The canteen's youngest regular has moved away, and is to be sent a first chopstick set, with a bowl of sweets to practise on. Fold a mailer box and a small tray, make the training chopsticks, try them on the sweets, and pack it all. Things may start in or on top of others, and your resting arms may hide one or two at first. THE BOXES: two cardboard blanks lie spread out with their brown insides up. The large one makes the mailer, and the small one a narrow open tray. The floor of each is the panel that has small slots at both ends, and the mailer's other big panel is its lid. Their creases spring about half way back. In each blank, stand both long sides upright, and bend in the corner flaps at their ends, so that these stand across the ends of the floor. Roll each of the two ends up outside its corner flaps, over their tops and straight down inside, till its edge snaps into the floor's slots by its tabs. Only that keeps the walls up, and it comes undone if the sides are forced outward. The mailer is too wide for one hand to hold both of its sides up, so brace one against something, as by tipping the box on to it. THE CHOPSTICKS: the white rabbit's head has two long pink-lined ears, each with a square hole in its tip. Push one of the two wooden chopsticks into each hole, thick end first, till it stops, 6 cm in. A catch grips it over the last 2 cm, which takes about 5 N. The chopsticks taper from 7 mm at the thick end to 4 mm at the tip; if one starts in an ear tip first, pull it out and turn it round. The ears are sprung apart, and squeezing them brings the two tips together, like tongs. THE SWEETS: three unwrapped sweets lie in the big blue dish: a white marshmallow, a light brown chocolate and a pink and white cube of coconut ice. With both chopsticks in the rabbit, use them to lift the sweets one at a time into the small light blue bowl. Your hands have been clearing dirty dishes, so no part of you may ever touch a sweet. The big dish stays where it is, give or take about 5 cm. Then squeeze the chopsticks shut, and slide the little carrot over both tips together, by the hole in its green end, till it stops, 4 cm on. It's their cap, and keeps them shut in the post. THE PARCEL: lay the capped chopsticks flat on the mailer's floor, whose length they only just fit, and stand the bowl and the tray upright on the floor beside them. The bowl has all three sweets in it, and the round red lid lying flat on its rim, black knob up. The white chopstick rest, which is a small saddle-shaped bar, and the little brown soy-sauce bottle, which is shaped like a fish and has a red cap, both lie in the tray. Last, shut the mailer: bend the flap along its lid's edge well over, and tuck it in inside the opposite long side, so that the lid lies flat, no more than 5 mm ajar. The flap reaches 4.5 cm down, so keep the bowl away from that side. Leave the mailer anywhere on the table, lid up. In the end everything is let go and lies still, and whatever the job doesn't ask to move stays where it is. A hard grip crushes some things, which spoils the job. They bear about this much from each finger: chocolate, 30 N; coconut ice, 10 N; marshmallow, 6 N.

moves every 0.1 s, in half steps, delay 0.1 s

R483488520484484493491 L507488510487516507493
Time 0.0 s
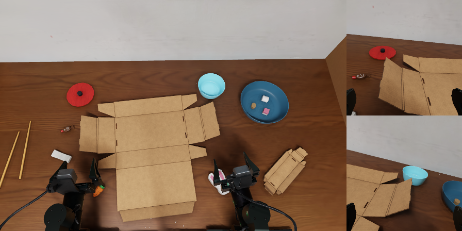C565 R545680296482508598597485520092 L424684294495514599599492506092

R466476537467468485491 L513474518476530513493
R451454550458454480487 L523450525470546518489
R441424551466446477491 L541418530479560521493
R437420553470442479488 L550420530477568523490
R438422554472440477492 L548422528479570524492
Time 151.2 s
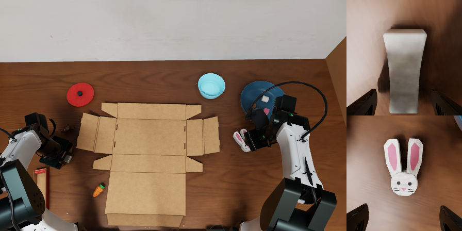C565 R575702317494599515594500534066 L395723306501600500534500594051

hold
L499502499500500500460
L499502499500500500460
L499502499500500500470
L499500499500500500473
L500502497500500500473
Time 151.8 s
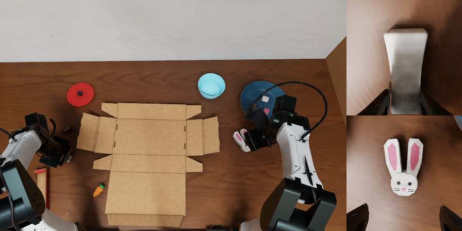C565 R575702317494599515594500534066 L395723306501600500534500594027

L500502497500500500473
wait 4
L500488497
L500474497
L500452497
L497432500
L475418494501522504490
L449410489504542507490
L433416468503564506490
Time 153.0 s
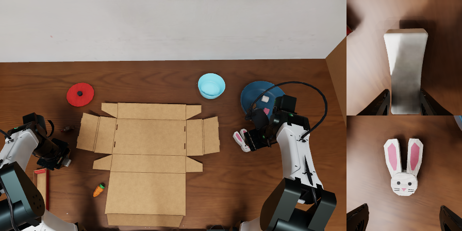C565 R575702317494599515594500534066 L395718300505600492538506592027

L429424452499580504490
L432428441497592500490
L435428441497598497490
L439428437499600493490
L443428435499600490490
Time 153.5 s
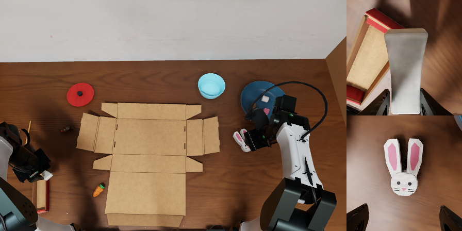C565 R575702317494599515594500534066 L385710286508598482575506566027

L453440448501588490490
L462454462504576493490
L473478485507552499490
L480492497506532503490
L487492501506518506490
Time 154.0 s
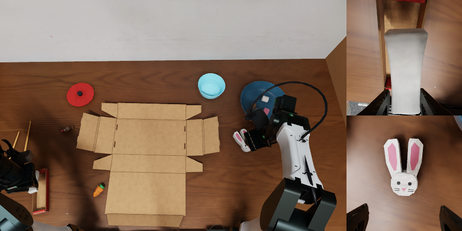C565 R575702317494599515594500534066 L379706276510597476596497528027

L493490499503510506490
L494488497503506506490
L493486499503502506490
L494484500503502506490
L494484500503502506490
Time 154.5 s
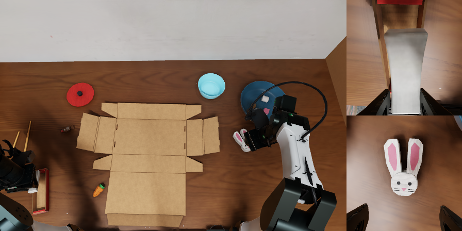C565 R575702317494599515594500534066 L379707276509597477597496523027

L494484500503500506490
L494484500503500506490
L494484500503500506490
L494484500503500506490
L494484500503500506490
L494484500503500506490
L494484500503500506490
L494486500503500506490
L494490503
L496494501
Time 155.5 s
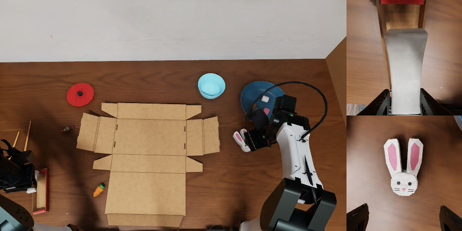C565 R575702317494599515594500534066 L379705275508597477597498523027

L496494501
L496494501
L497494503
L497494503
L497494503
L497494503
L497494503
L497494503
L497496503
L497496503
L497498503
hold
L499506501
L497516500500502500490
L499516499
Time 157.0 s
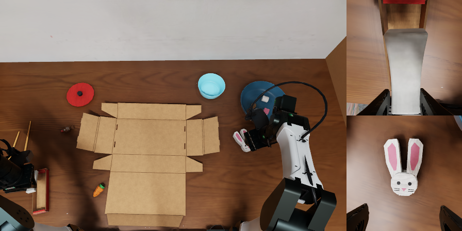C565 R575702317494599515594500534066 L378705276506597478597499523027

L503522494494504497490
L506526491493504496490
L506530491493504496490
L506532491493504496490
L507534493493504493490
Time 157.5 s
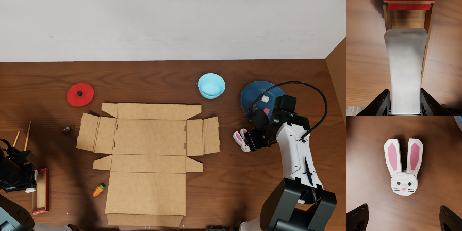C565 R575702317494599515594500534066 L377707276504598479598501522027

L508536491491504492490
L508534491491504492490
L510532490491504492490
L510526490493502493490
L508524491493502493490
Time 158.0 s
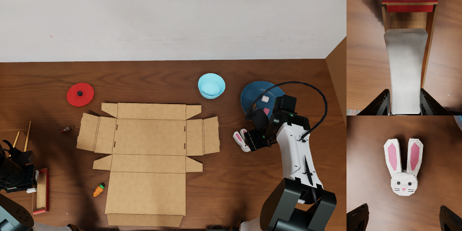C565 R575702317494599515594500534066 L377709276504598478598501520027

L508524491493502493490
L508522491493502493490
L508522491493502493490
L508522491493502493490
L508522491493502493490
L508522491493502493490
L507520493494500494490
L506512497
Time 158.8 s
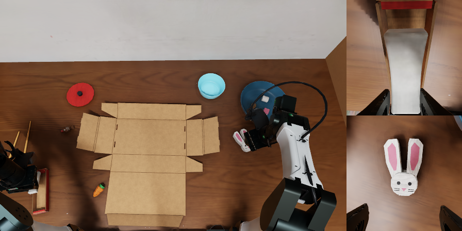C565 R575702317494599515594500534066 L378710275506597476598499519027

L503504500
hold
hold
L501512501
L501522501
L503528500
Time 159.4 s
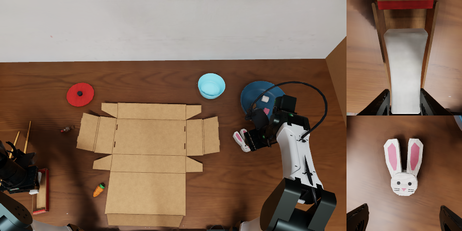C565 R575702317494599515594500534066 L378712275506597476598499519027

L504526499
L503518500
L501512504
L500510508
L500508514
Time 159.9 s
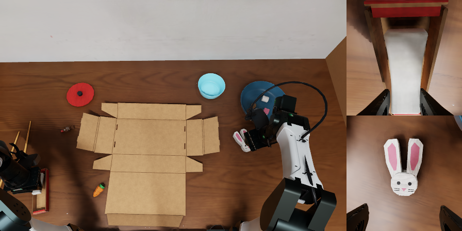C565 R575702317494599515594500534066 L378716275506597476598498519027

L497506520
L496500518
L494496520
L492492520
L492492520
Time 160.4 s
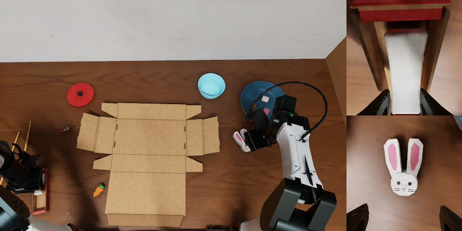C565 R575702317494599515594500534066 L378718275508596474598497519027

L492492520
L492492520
L493494516
L497496508
L499498504
hold
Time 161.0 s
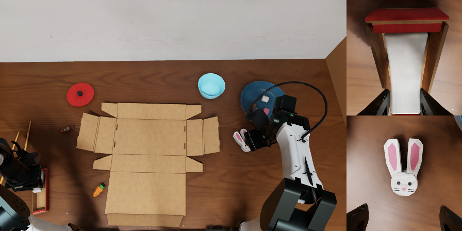C565 R575702317494599515594500534066 L377717277506597475598499520027

hold
hold
hold
L501500501500502500514
L500500500500502500506
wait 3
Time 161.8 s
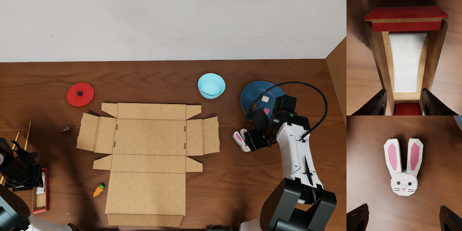C565 R575702317494599515594500534066 L377717277506597475598499520033

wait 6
L501488499
L501476499
L499458501
L499444501
L503444528508516500500
L506448554517534497500
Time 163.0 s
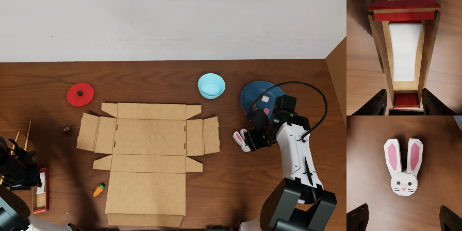C565 R575702317494599515594500534066 L377713277508596473598497519033

L513458581525554494512
L520468593528566489512
L526476599528574483506
L527482603528576480500
L530492600525578477507
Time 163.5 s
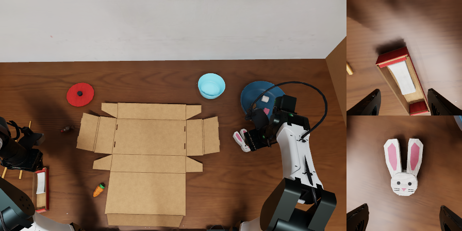C565 R575702317494599515594500534066 L378705295502599487598495483044

L533492600525580477507
L534490599527582479500
L537488599527582479500
L537488599527582479500
L536488600527582479500
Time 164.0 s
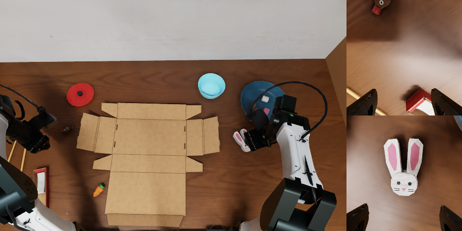C565 R575702317494599515594500534066 L382703316509600500578493437051

L537490599528584477500
L537488602528584477500
L531492568521560482500
L524498535516536487500
L520498508507518490500
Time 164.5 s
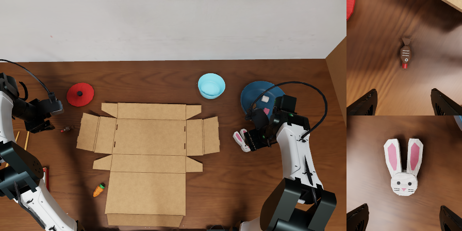C565 R575702317494599515594500534066 L385701334520598508542499409051

L514496503504510493500
L511496503503506492500
L513498501501504493500
L511500503501502493500
L511502500501502493500
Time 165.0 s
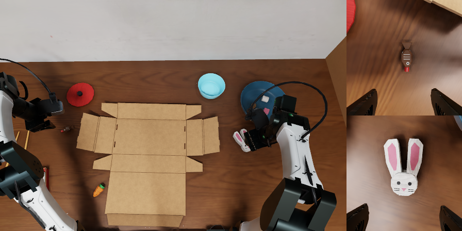C565 R575702317494599515594500534066 L386701335521597509537500407051

L511502500501502493500
L511502500501502493500
L511502500500502492500
L513502499500500492500
L511502500501500493500
L511502500500500494500
L513502499499500493500
L511502497499500493500
L510502499500500494500
L511502500500500494500
L510502499500500494500
L510502499500500494500
L510502499499500493500
L511502497499500493500
L511502500500500494500
L510502499500500494500
L510502499500500494500
L514528500500500494500
L518554501499500493500
L527576496497500492500
L530574493496500490500
L528556489494500492500
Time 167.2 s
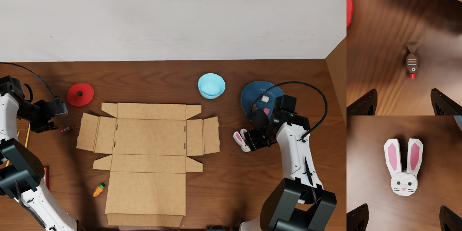C565 R575702317494599515594500534066 L386709336521597511535503406051

L524546490494498492500
L523546491496498490500
L521546490494498492500
L523546489493498490500
L523542489493498490500
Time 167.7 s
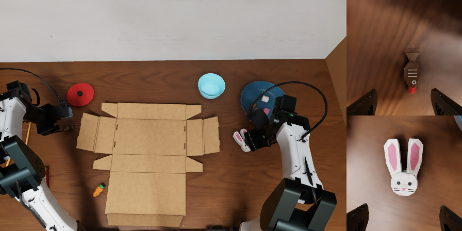C565 R575702317494599515594500534067 L388715337521597511534503406051

L523540489494498492500
L521538487494496492500
L521536487493496490500
L521534487493496490500
L520532489494498492500
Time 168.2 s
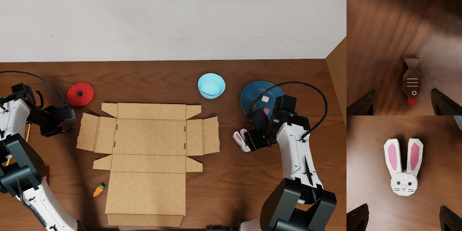C565 R575702317494599515594500534067 L388720337521597511535503406051

L520528489494498492500
L518522487494498492500
L518520487494498492500
L518520487494498492500
L518520487494498492500
L518520487494498492500
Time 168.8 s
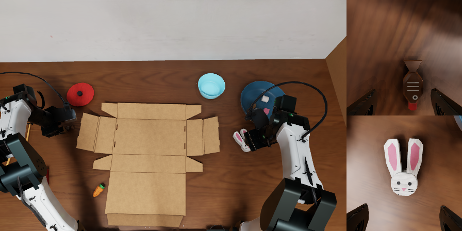C565 R575702317494599515594500534067 L389721337521597510535502406051

L516516490496498493500
L510508496497498494500
L504504499
hold
hold
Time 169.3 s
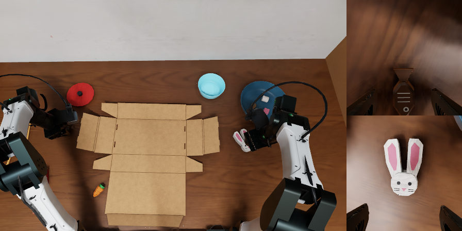C565 R575702317494599515594500534067 L391723335524597508535499406051

hold
hold
L501498499501500499460
L500498500501500499460
L500498500500500500470
L500498500500500500481
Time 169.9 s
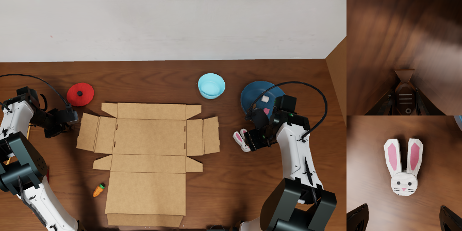C565 R575702317494599515594500534067 L391723336524597508535499406020

L499498499500500500481
L499498499500500500481
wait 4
L500484500
L500472500
L500450503
L494428511506500503490
L487414499510488504490
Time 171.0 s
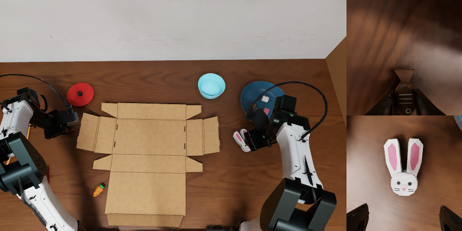C565 R575702317494599515594500534067 L392722333527596504535494407020

L483410477511476506490
L480414432511450506490
L470426397510428507490
L466438373507414504490
L468448367503410503490
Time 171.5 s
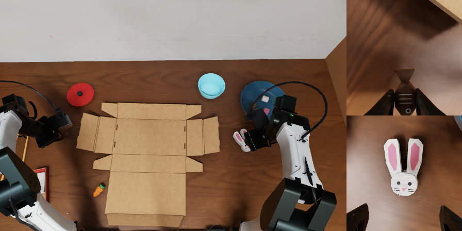C565 R575702317494599515594500534067 L390712321523597512557497418019

L470454369503408503490
L468458370503408503490
L467460369501408504490
L464462369501408507490
L463464367500408508490
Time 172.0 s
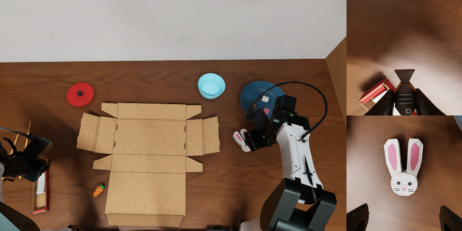C565 R575702317494599515594500534067 L386706292514596523593495464019

L463466364499408507490
L470478383499422507490
L478492402497438506490
L487512439496462504490
L493524465494480506490
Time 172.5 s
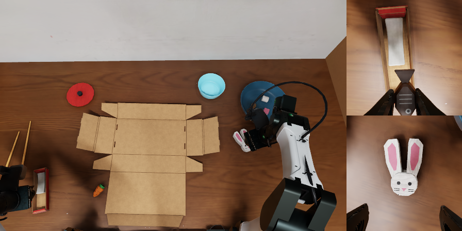C565 R575702317494599515594500534067 L381702269500596527599496515019

L493516482496490507490
L491504486496494507490
L489494489497496508490
L489494489497496508490
L487494490497496508490
L489494489497496508490
L489494489497496508490
L487494490497496508490
L487494490497496508490
L487494490497496508490
L489494489497496508490
L489494489497496508490
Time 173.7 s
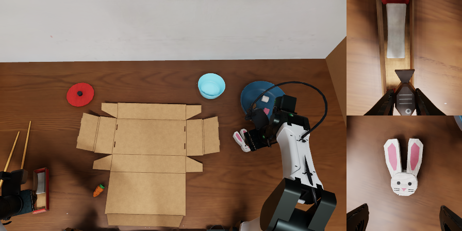C565 R575702317494599515594500534067 L382705267500597526598495520019

L490494490499496507490
L491494492499498507490
L493494493499498507490
L491494494499498507490
L491494494499498507490
L491494494499498507490
L491494494499498507490
L493494493499498507490
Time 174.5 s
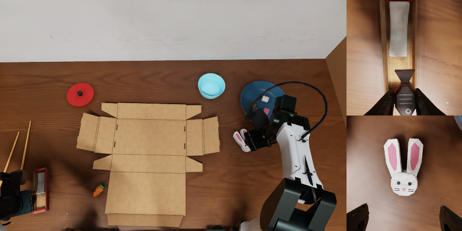C565 R575702317494599515594500534067 L381705267499597525598496521019

L494494494
L497496497
L497498497
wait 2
L499508499
L497516500499500501490
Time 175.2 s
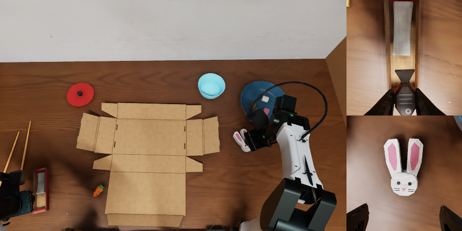C565 R575702317494599515594500534067 L380705266496597525598498521019

L500522500
L500524500496502499490
L503524500494502497490
L504526501494502494490
L504526501496502496490
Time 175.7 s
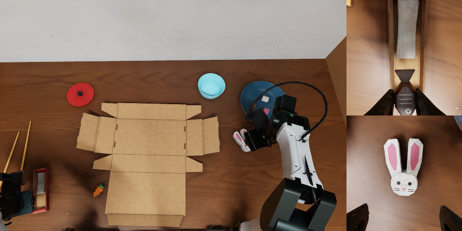C565 R575702317494599515594500534067 L379708266494597525598500522019

L504526501496504496490
L507520501496504496490
L507514501496504496490
L506510503
L504510501
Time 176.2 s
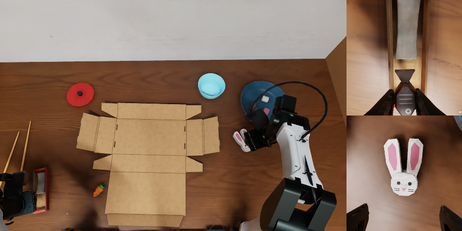C565 R575702317494599515594500534067 L379711266495597524598500522019

L504510501
L504508501
L504508501
L504508501
L504508501
L504508501
L504508501
L504506501
L503504500
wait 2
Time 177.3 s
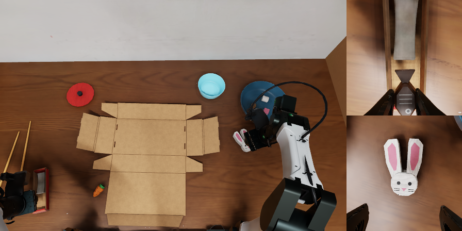C565 R575702317494599515594500534067 L380712266497597523598499521019

hold
L500508500
L500516500
L503518500
L504518499
L503514500
L501514499
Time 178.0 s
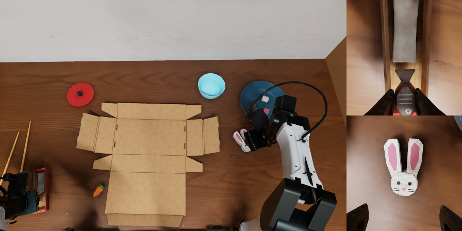C565 R575702317494599515594500534067 L380715267496597523598499521019

L500516500
L500514500
L501508499
hold
hold
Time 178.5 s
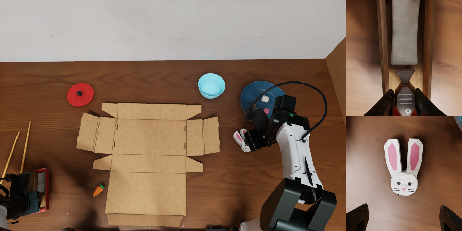C565 R575702317494599515594500534067 L380717267497597523598498521019

hold
L500500500500500500514
L500500500500500500506
hold
hold
hold
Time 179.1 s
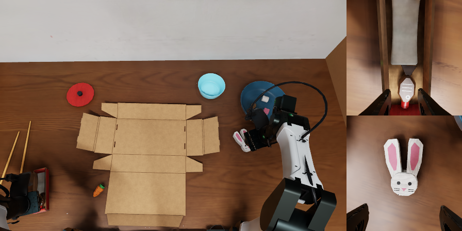C565 R575702317494599515594500534067 L380717267497597523598498521025

hold
hold
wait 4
R462490479510514516473 L500488500
R425480456521526530473 L501476499
R391480440528536542460 L500456500
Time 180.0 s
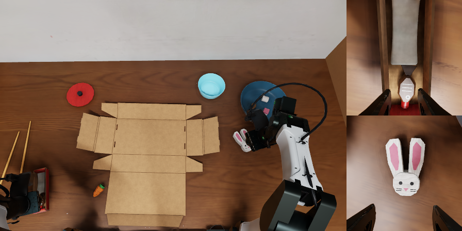C565 R573702315493598518595502531047 L380717266498598522598498521025

R375482441533540549472 L492438506
R368506440528542556474 L509434540516502501491
R370522435524544561487 L537442568527506493491
R373540433521544561500 L575456592538506479487
R381550432519544561500 L594462607545506469491
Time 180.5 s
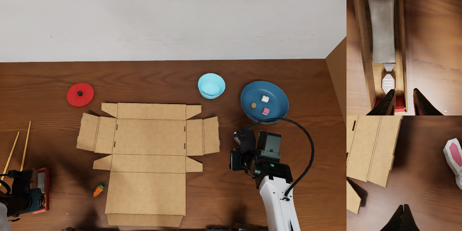C565 R550701304475584548597521513000 L386712270504597524598492516014

R422540451504534547500 L612470609547504462489
R465528468489526531500 L621476609547504456494
R491512492489518517500 L625476604545502452500
R496508496494510509500 L626472603544502448500
R496508496496504504500 L594474565528500457500
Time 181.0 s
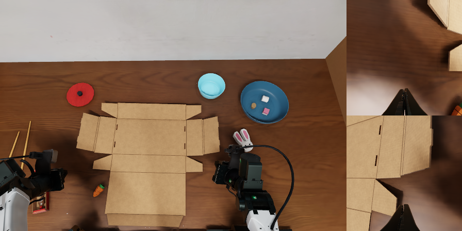C565 R539706297467575557591541500000 L406710292524584549596472501000

R496508496 L557476528514496466500
R497510497 L525480508507494479500
R497510497 L513482507507496487500
R499510496 L510484504506498491500
R499510496 L507484504506500494500
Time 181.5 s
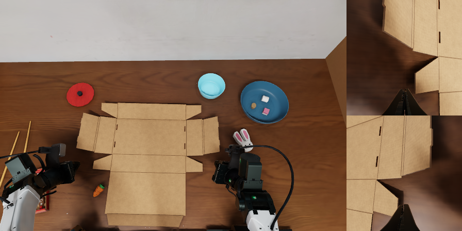C565 R538705297467575558591541499000 L415708297534577554591459500000

R499510496 L507484504507500496500
R499510496 L507484504507500496500
R499510496 L507484504507500496500
R499510496 L506484506507500496500
R499510496 L506484506507500496500
R499508496 L506486506506502497500
R499504499 L504488504
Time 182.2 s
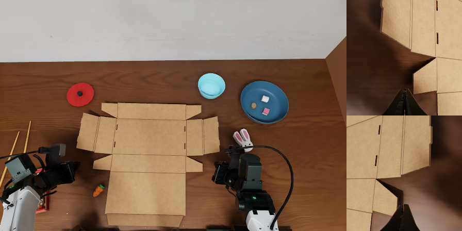C565 R538706296467575557591542499000 L415708297535576555591458500000

L504488504
L503488503
L501488504
L503488503
L504488504
L504490504
L504488504
L503488503
L501488504
L501490504
L504490504
L504488504
R496516499 L504506504
R492532497 L507522504
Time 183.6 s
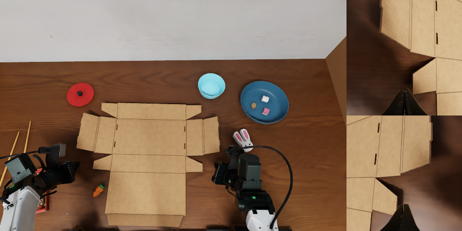C565 R538707297466575557591542499000 L415708297535576555591458500000

R489550489497504500500 L513536501
R490558484494504500500 L517546497499502493500
R497540489494506500500 L514532497496502493500
R500538489493506499500 L514528497496502493500
R499534493496506499500 L510526501
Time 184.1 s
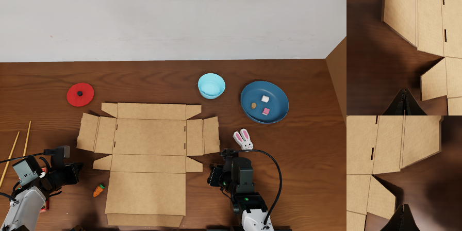C565 R535714296465574558590543500000 L416715298535575557591459499000

R497538492496504499500 L511530500
R501530490496504499500 L511522497497500494500
R501524490496504499500 L511516497
R501520493 L508516500
R500524492 L507518499
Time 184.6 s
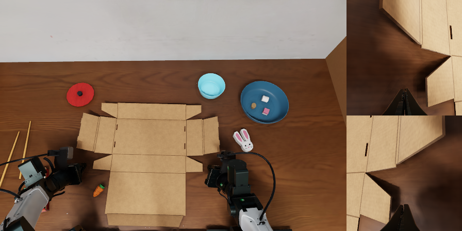C565 R534718296465574558590543499000 L417719298535574557591459498000

R500526492 L508520497
R500526492 L508520497
R503522492496504499500 L507518499
R504516493 L506512497
R504510493 L504506499
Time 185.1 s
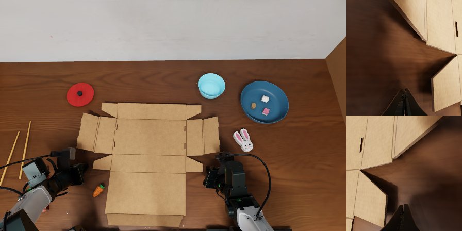C565 R533722295465574558590543499000 L418722298536574557591458498000

R503508494 L504504499
R504506496 L503502500
R504506496 L503502500
R504506496 L503502500
R504506496 L503502500
R504506496 L503502500
R504506496
